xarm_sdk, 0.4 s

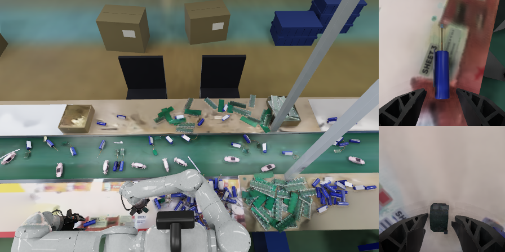R 231 203 19, -4 -8 -100, 81 -59 1, 36. L 151 527 22, 13 -40 -91, -95 -30 0, 39. Camera -89 -37 1340, 55 -2 -83, -2 -100 1
right.set_servo_cartesian([230.9, 202.7, 19.4, 179.4, 5.0, 53.9])
right.set_gripper_position(386)
left.set_servo_cartesian([150.8, 526.7, 22.0, -180.0, -25.0, -72.4])
left.set_gripper_position(422)

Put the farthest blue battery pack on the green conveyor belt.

right.set_servo_cartesian([228.0, 202.7, 12.2, 180.0, 5.2, 53.6])
right.set_gripper_position(387)
left.set_servo_cartesian([152.2, 523.8, 16.1, -179.8, -25.0, -72.5])
left.set_gripper_position(431)
